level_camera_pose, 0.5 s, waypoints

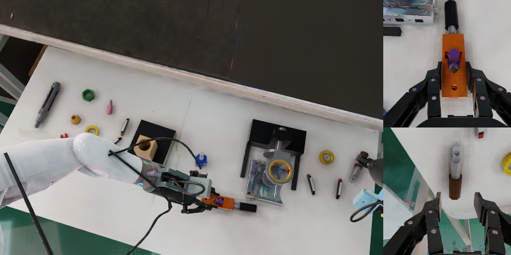R 505 865 211, 23 91 36, -84 0 54, 45. L 65 911 114, 69 71 -14, -19 -1 -98, 32. Camera 931, 0 94 35, 100 0 0
R626716303523591536416500554045 L516728278569571486481499402032

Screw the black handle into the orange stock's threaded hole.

R626717302522591536416500554045 L516728278569571485480499402048
